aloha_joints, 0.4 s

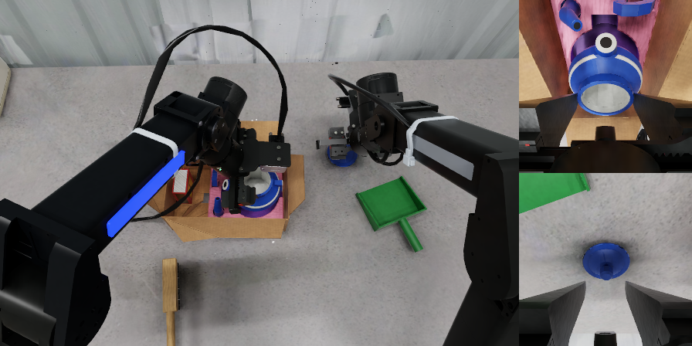R joints 0 120 76 -24 1 3, 451 -260 72, 33 -2 -94, 7 100 1, 43. L joints -31 132 106 -51 21 65, 389 -49 111, -5 -41 -91, 99 -13 0, 66. Camera 139 -20 740, 38 -6 -92, -12 -99 1
[-0.533, 2.308, 1.851, -0.894, 0.359, 1.138, 0.71, 0.000, 2.096, 1.319, -0.418, 0.024, 0.053, 0.47]

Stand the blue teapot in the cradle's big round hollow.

[-0.530, 2.349, 1.815, -0.829, 0.357, 1.148, 0.27, 0.000, 2.097, 1.319, -0.418, 0.024, 0.053, 0.47]
